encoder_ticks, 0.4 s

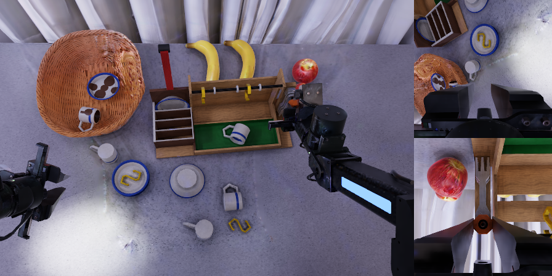R joints 0 114 57 28 1 -1, 520 -246 128, 86 1 -50, 0 100 1, 24. L joints 15 88 65 -47 20 -55, 341 287 202, 40 -23 -89, -82 33 -46, 26. Camera 156 18 804, 40 -5 -92, -9 -100 1
2052,3348,2692,2362,2062,2040,24,2222,3048,2784,1516,2280,1426,26

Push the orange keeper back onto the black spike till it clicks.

2051,3368,2721,2356,2060,2041,0,2222,3048,2784,1516,2280,1426,26
